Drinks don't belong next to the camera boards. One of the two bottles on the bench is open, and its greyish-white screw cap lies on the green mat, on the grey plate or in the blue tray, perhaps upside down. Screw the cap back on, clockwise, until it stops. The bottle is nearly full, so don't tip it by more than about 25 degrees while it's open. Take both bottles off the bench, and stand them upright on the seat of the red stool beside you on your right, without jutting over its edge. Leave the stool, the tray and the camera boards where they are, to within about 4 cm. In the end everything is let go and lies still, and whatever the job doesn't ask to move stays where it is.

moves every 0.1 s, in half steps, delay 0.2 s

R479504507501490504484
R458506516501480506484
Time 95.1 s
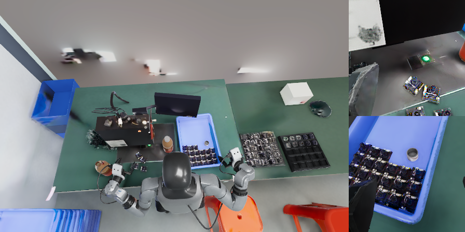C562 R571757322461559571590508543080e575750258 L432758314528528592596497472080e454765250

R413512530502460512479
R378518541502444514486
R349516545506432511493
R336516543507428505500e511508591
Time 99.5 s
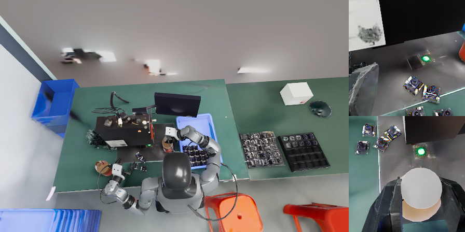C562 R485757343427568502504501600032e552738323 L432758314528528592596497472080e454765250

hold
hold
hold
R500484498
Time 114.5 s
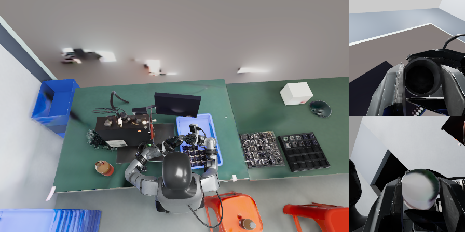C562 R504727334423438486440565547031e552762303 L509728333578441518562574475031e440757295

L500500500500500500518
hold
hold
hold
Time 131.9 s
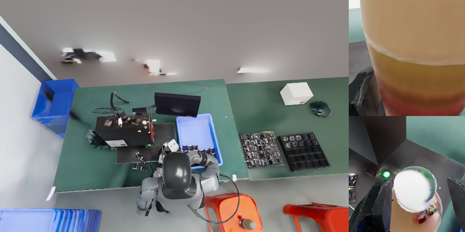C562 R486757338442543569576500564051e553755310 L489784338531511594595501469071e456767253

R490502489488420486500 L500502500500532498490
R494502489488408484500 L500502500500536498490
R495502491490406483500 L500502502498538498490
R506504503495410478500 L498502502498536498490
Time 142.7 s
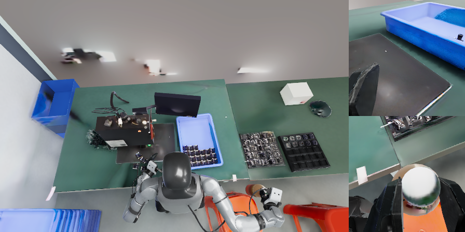C562 R622774271524568569592507461031e566727235 L481780323559510580581500441079e444755245

R531612431494568487490
R528600442494574487490
R529594449494580485490
R526582456492580485490
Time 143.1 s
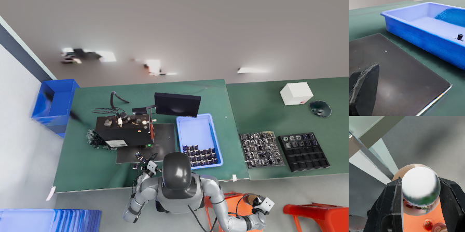C562 R623799261549570552568507427031e560742237 L481780323559510580581500441079e444755245

R526574458492576485490
R521558459494564487490
R523542460496554482490
R523520464496538482490e495534537
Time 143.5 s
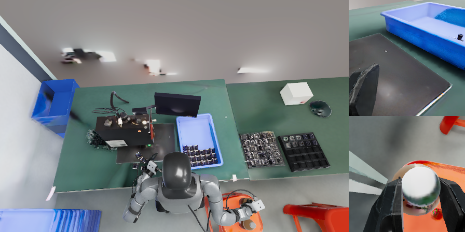C562 R621820258563574524531504405031e556755244 L481780323559510580581500441079e444755245

R526504468494528483490
R526484472494514483490
R531472474494508483490
R525472476494504485490
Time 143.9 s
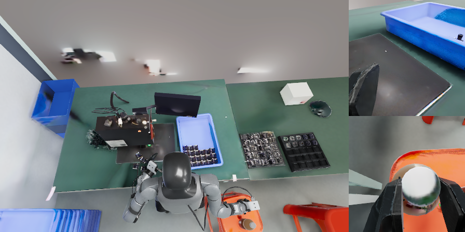C562 R621827257567573513514504401031e555760250 L481780323559510580581500441079e444755245

R525472476494504485490
R525472476494504485490
R525472476494504485490
R522474483496502486490
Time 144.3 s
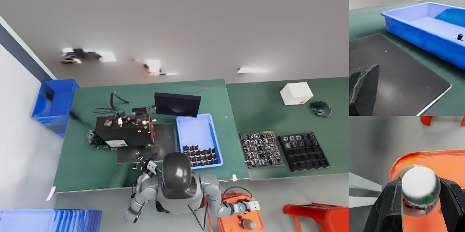C562 R621827256568572511513503401031e555761251 L481780323559510580581500441079e444755245

R516482496499500492490
R510490503
R506494503
R504496501
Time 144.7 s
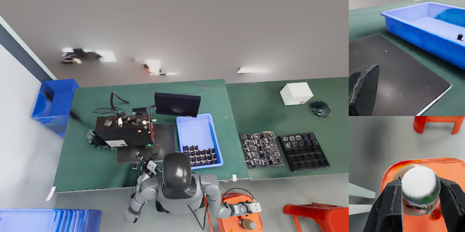C562 R623824254572569509512501401031e555760250 L481780323559510580581500441079e444755245

hold
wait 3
R500504500500500502490
R500510500499500506490
R500518498497500510490
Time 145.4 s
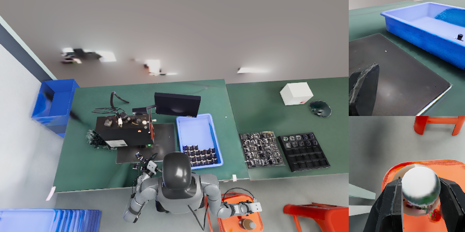C562 R624824254572569509512500401031e556760250 L481780323559510580581500441079e444755245

R496526501498500514490
R494526503500500512490
R494522501501500508490
R492518499
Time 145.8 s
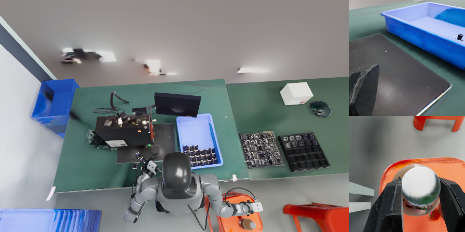C562 R625826254568573508513500401031e558760252 L481780323559510580581500441079e444755245

R496512499
R494510501
R494510503
R492510503498500502522
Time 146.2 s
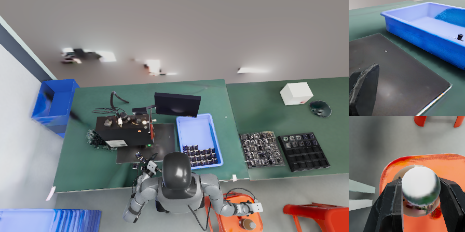C562 R625827254568573509512501401031e560760253 L481780323559510580581500441079e444755245

R492510503498500502522
R490510501499500504518
R486514502499500506500
R488512500
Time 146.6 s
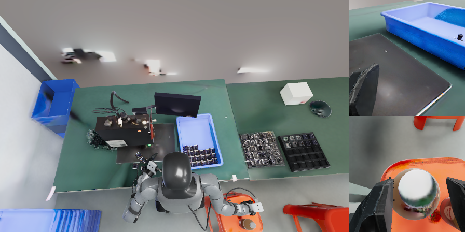C562 R626827254569572509512500401051e560760254 L481780323559510580581500441079e444755245

R490508501
R492506501
R496492501
R502478500
